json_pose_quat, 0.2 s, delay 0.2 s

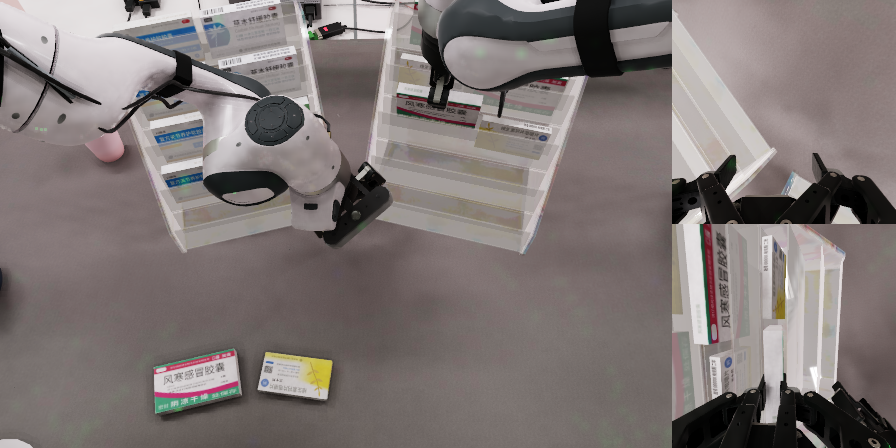R 540 -144 248, 20 -8 -98, -94 27 -21, 18. L 446 -9 54, 21 -28 -94, -53 77 -35, 89. Camera -23 2 799, 52 3 -86, 0 -100 -4
{"right": {"position": [0.540, -0.144, 0.248], "rotation": [0.056, -0.596, 0.796, -0.090], "gripper": 0.018}, "left": {"position": [0.446, -0.009, 0.054], "rotation": [0.056, -0.294, 0.939, -0.169], "gripper": 0.089}}

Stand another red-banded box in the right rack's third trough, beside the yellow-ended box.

{"right": {"position": [0.545, -0.137, 0.229], "rotation": [0.063, -0.593, 0.798, -0.086]}, "left": {"position": [0.446, -0.010, 0.045], "rotation": [0.051, -0.295, 0.940, -0.166], "gripper": 0.088}}
